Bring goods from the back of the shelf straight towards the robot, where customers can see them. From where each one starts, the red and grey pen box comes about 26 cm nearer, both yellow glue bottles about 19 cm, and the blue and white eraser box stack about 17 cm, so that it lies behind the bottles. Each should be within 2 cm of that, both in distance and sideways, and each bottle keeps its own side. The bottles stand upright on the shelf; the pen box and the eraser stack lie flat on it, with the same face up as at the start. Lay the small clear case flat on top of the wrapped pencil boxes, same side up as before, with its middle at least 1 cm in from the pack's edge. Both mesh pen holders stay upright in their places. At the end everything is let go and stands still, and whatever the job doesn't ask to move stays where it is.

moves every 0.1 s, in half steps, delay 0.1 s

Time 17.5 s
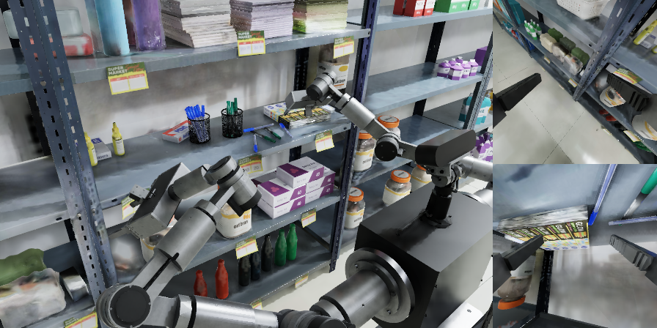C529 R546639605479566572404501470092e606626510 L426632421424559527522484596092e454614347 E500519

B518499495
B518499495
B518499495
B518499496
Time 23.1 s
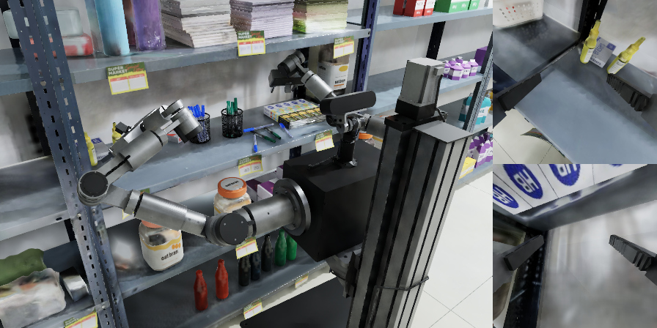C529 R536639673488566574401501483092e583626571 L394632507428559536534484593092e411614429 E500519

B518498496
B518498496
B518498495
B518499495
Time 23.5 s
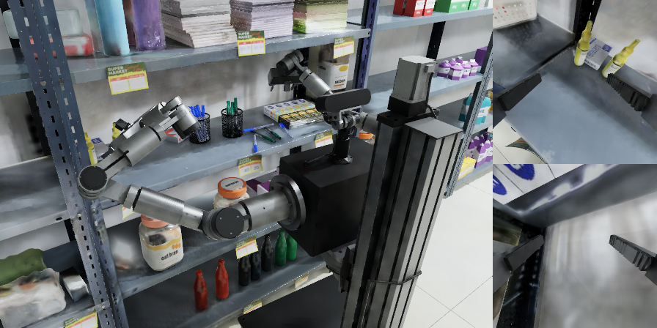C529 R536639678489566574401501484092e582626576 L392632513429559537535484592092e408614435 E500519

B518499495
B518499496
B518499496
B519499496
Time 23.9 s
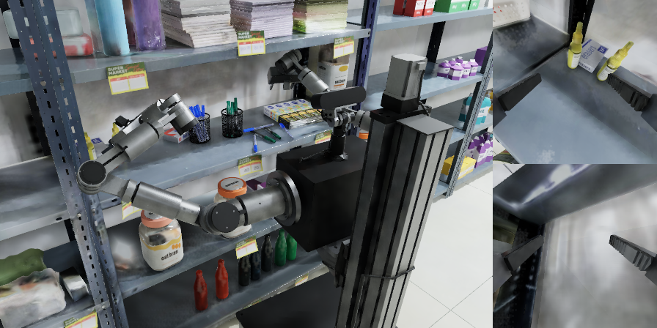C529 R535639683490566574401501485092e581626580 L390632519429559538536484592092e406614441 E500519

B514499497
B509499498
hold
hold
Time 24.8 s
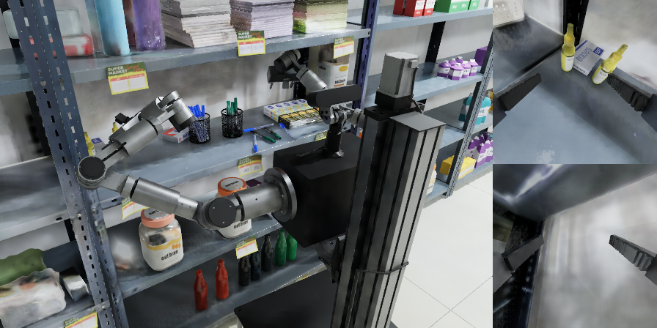C529 R537639687491567573401501486092e581626585 L389632524429559538536484592092e404614446 E500519

R585516498480496496500e529516538
R595520488476490494500e539520546
R598520478478484495500e541530547
R596516470480478494500e543534546
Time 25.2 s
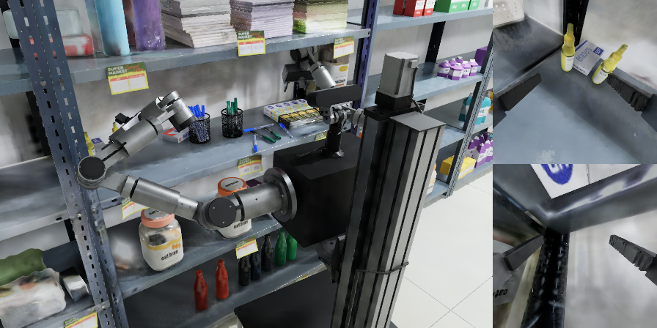C529 R555643685489578561402503479092e587630593 L389632524429559538536484592092e404614446 E500519

R587518461482474491500e545532542
R577514458487472491500e544530537
R564510457490472493500e539526530
R548508465495476493500e531520523
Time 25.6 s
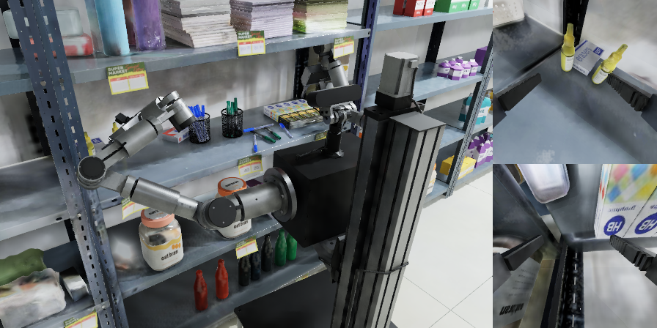C529 R573646676483586548409505459092e596636601 L389632524429559538536484592092e404614446 E500519

R527506478498486495500e518512512
R510504494e507504504
hold
hold
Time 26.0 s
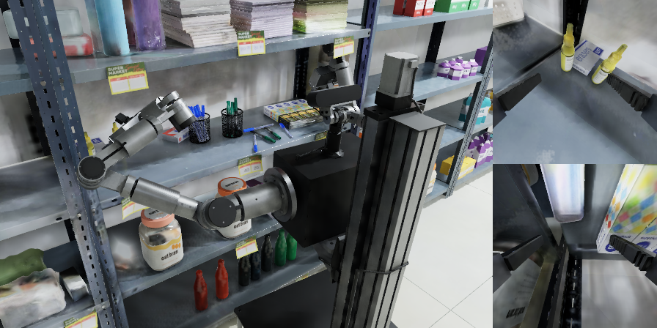C529 R578647672482587545413507451092e599639604 L389632524429559538536484592092e404614446 E500519

hold
hold
R510502507499500502466
R517506514499500502466
R517506516502500501477
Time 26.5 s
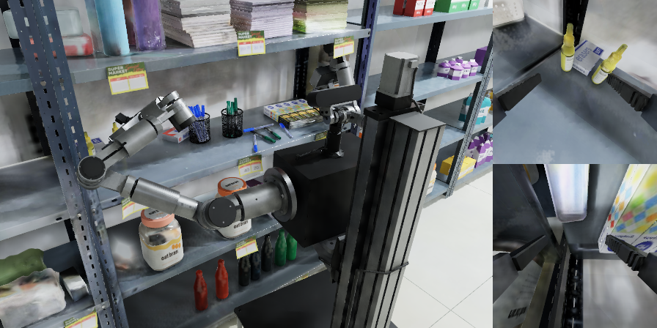C529 R579647673481587546413507451075e600639604 L389632524429559538536484592092e404614446 E500519

R511508506500500500490
R506510497496500498500
R504516493495500497500
R505524491493500496500
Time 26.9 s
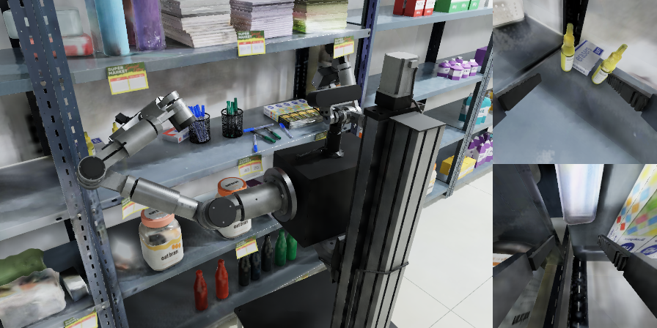C529 R581649674482588545413507451060e601640605 L389632524429559538536484592092e404614446 E500519

R506526489493500496500
R507526490493502496500
R506528492493502496500
R505526491493500496500
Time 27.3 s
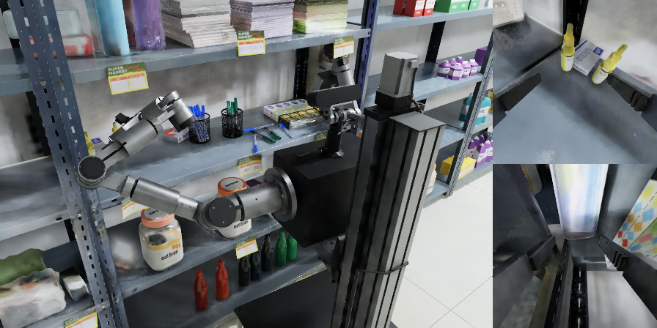C529 R583654672485590540413507451059e601642605 L389632524429559538536484592092e404614446 E500519

R504518493
R501508498498500499474
R500502500500500500474
R500500500500500500485
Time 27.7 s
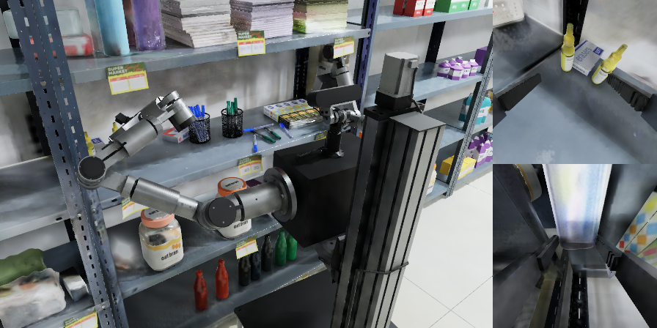C529 R583657671486592538413507451047e601644605 L389632524429559538536484592092e404614446 E500519

R500502500500500500489
R500500500500500500489
R500500500500500500489
R484456512505500503490
R466412525512500507490
R478442515509500505490
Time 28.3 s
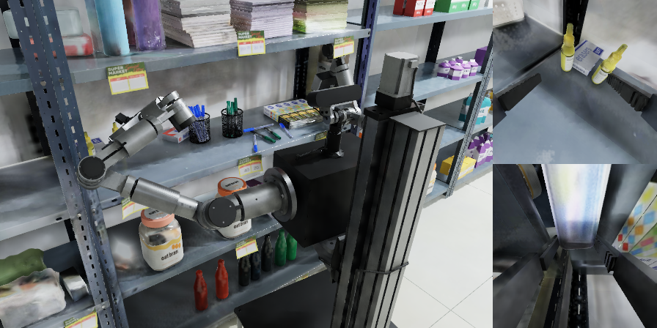C529 R581652673485591539413507451045e601640605 L389632524429559538536484592092e404614446 E500519

R495484502
hold
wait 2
R455498478e476498485
R374496430e429498455
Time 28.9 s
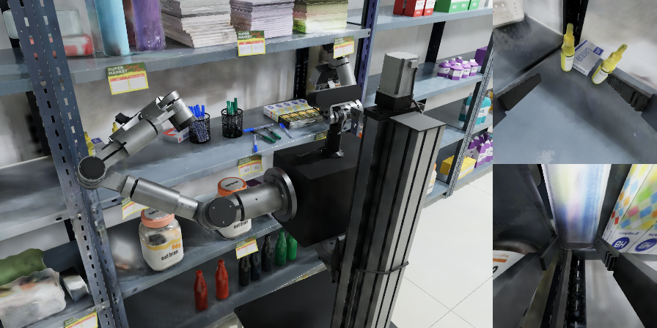C529 R578646673483589542413507451045e600635603 L389632524429559538536484592092e404614446 E500519

R363498418e424498448
R432500457e463498471
R487500491
hold
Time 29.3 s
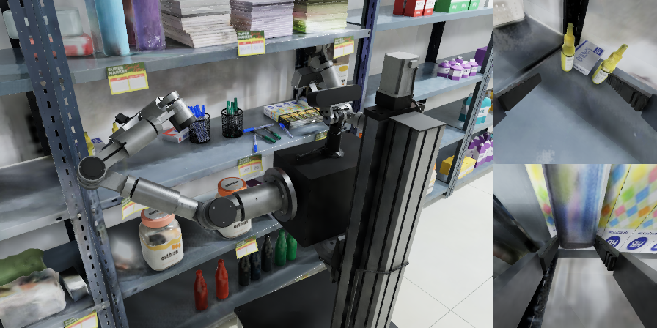C529 R558646662483589542413507451045e589635596 L389632524429559538536484592092e404614446 E500519

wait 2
R500510500
R500518500501500498490
R500516500
R500508500501500498520
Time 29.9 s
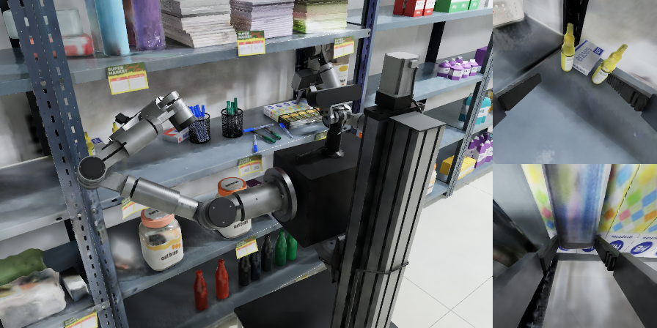C529 R558648662484589542413507451045e589637597 L389632524429559538536484592092e404614446 E500519

R500502500500500500520
R500500500500500500512
hold
hold
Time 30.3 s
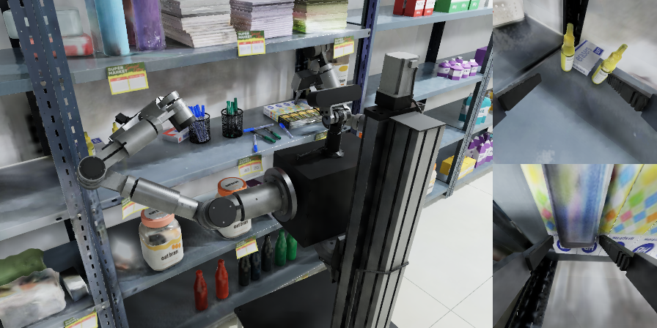C529 R558649662484589543413508451064e589638597 L389632524429559538536484592092e404614446 E500519

hold
R494488511509500505500
R490474519518498509500
R488470523521498511500
R488470523521498511500
R493484512512498507500
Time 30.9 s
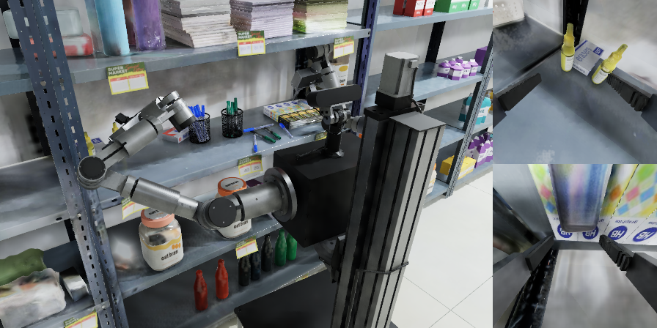C529 R556644666478582553413508451064e589641597 L389632524429559538536484592092e404614446 E500519

hold
hold
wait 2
R469494495503506504500e482498483
R399478480510514515500e443498446
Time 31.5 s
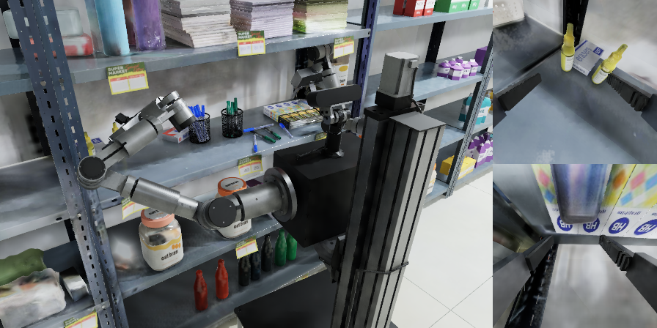C529 R554642667476579556413508452064e587643595 L389632524429559538536484592092e404614446 E500519

R351462461519514524500e420498416
R377466459516508520500e437500428
R448486479505502507500e474498468
R489498494
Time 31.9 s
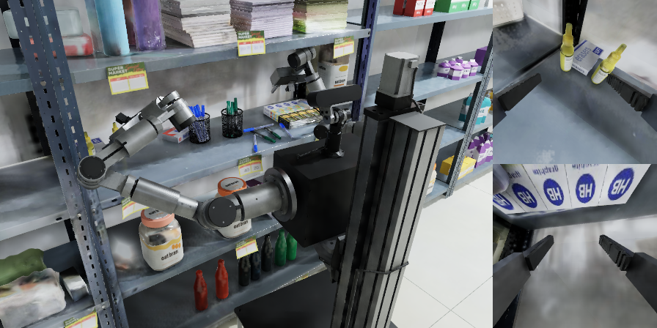C529 R531635660471569566408500460064e576642583 L389632524429559538536484592092e404614446 E500519

hold
hold
hold
L489504503496500503466
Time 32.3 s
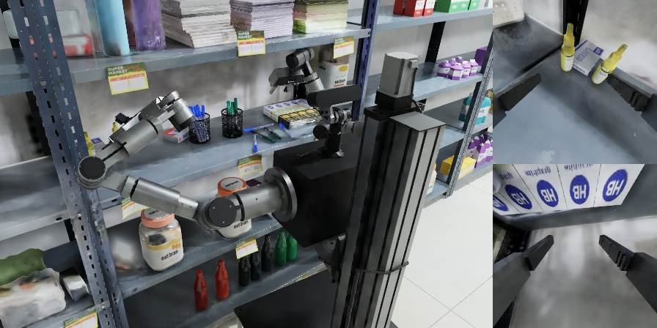C529 R530636660471569566408500460064e575642582 L389632524429559538536484592092e404614446 E500519

L478506507494498503466
L476508507494498503476
L474510506495498502490
L475510505495498502500
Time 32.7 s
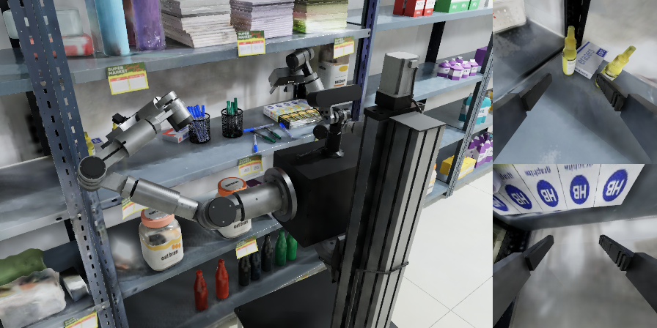C529 R530636660471569566408500460064e575642582 L384634525427559535536489593061e404615447 E500519

L477510506495500502500
L478508507496500503500
L478508507496498503500
L477508506495498502500
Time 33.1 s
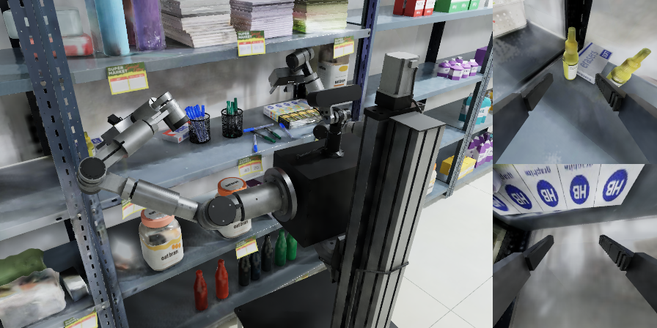C529 R530636660471569566408500460064e575642582 L379635526426559532535493593059e403616448 E500519

L475508505494498503500
L474510506494498503500
L476510507495498502500
L476508507495498502500
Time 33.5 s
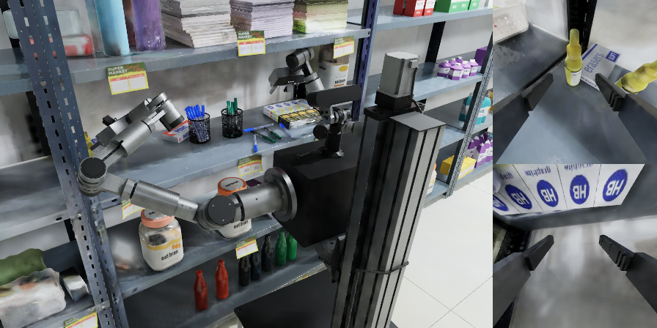C529 R530636660471569566408500460064e575642582 L374637528425559529534498594059e403617449 E500519

L479508505
L481512506
L481514506
L481514506
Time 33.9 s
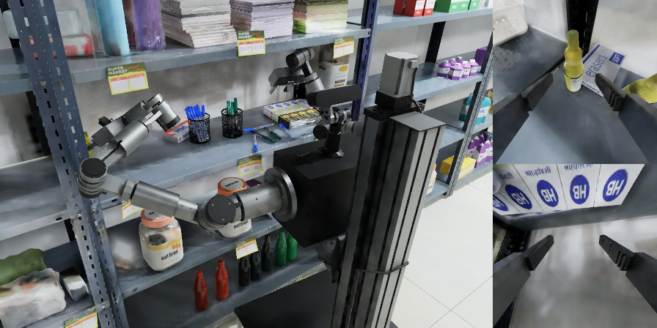C529 R530636660471569566408500460064e575642582 L369639529424559527534500594059e402618449 E500519

L484512505
L486512504
L488512505
L488510505
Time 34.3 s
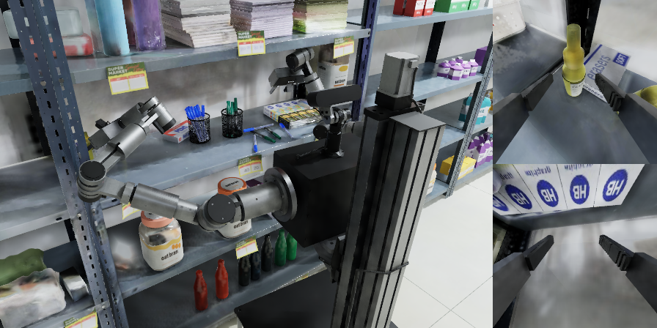C529 R530636660471569566408500460064e575642582 L366642530424559527533500594059e402620449 E500519

L489508503
L492508502
L492508502
L492506502
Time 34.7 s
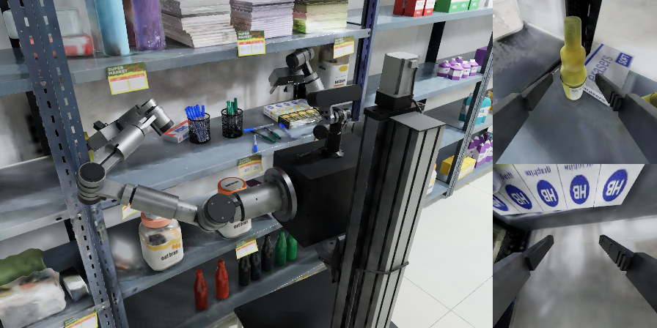C529 R530636660471569566408500460064e575642582 L364644531424559527533500594059e401621449 E500519

L492506502
L495506502
L495504502
L497502501
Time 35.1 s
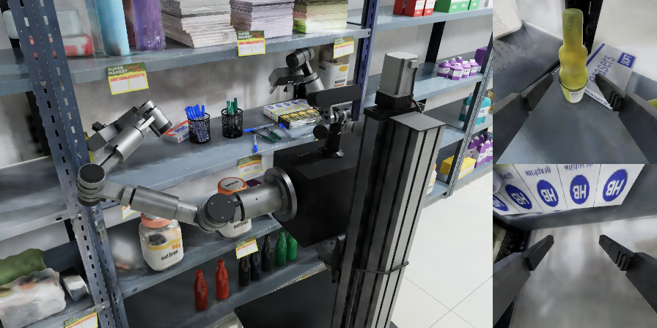C529 R530636660471569566408500460064e575642582 L362645532424559527533500594059e401622449 E500519

L500502500499500502466
L500500500499500502466
L500500500500500500477
L500500500500500500490
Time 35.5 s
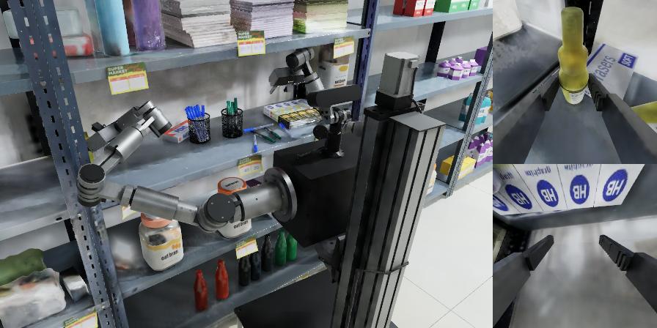C529 R530636660471569566408500460064e575642582 L362645532424559527533500594034e401622449 E500519

L500500500500500500493
L500500500500500500493
L500500500500500500493
L500488500
L500474500
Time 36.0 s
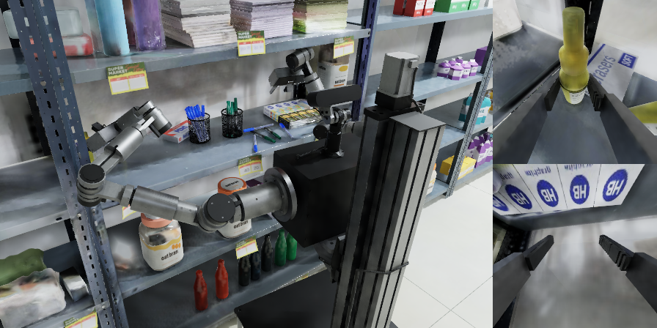C529 R530636660471569566408500460064e575642582 L362645532424559527533500594032e401622449 E500519

L500484500
L500496500
hold
hold
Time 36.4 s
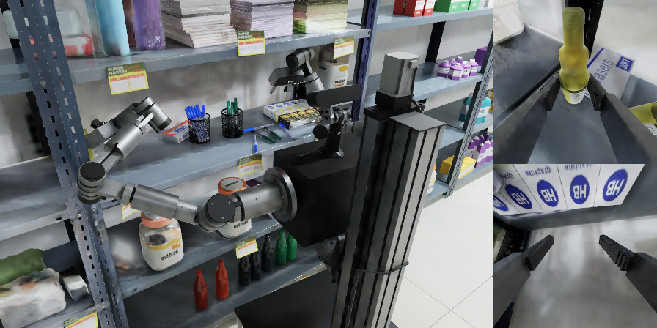C529 R530636660471569566408500460064e575642582 L362642531424559527533500594032e401621449 E500519

L513500493499500497490e500500496
L545500472502502492490e499502486
L579500442504502488490e497506471
L596502413503500490504e498508465
L593502393e498510461
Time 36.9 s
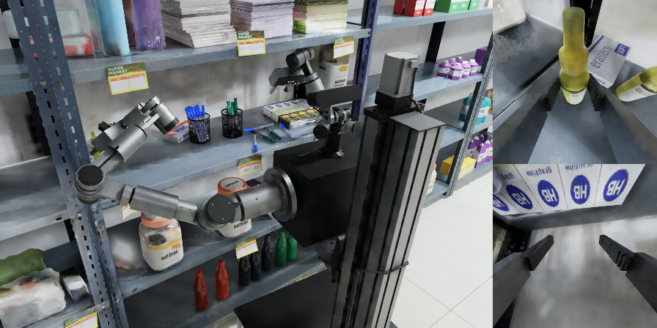C529 R530636660471569566408500460064e575642582 L374642523428563528534497594032e401622445 E500519

L577502382499498502490e498512461
L554500386498496508490e500512466
L530502405497496510504e501512473
L513502441498496508500e500508484
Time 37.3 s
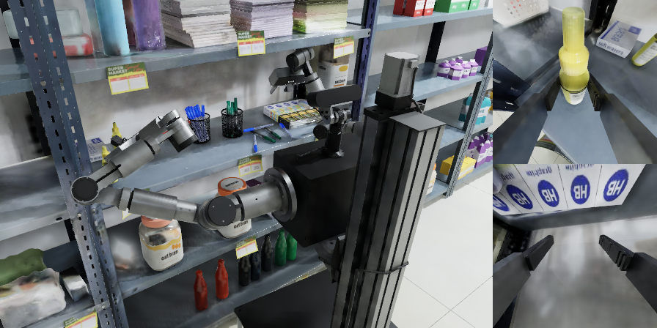C529 R530636660471569566408500460064e575642582 L389643499426562526533499595032e401624438 E500519

L504500480500498504490e500502496
hold
L500500500500500500504
hold
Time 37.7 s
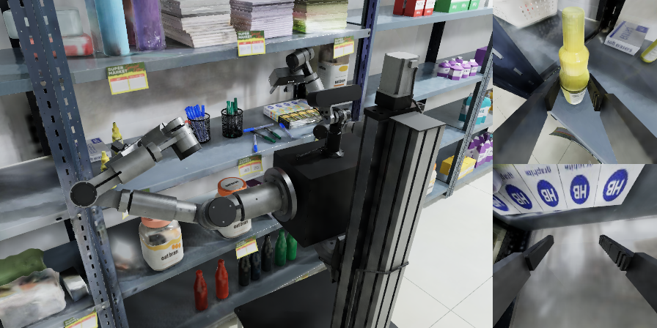C529 R530636660471569566408500460064e575642582 L390643493424560525531500595032e401625436 E500519

L500500500500500500490
L500510500
L500520500500500500504
L500514500500500500527
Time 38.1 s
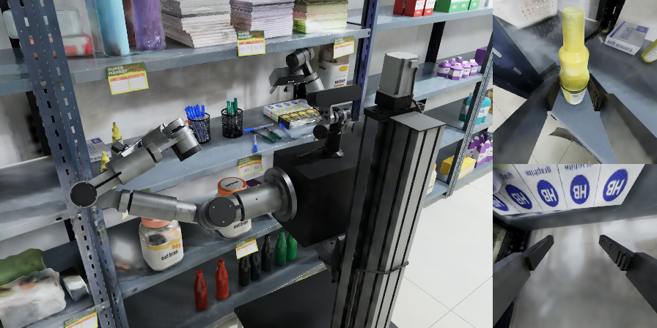C529 R530636660471569566408500460064e575642582 L390644493424559525531500595032e401625436 E500519

L500502500500500500526
L500500500500500500517
hold
hold
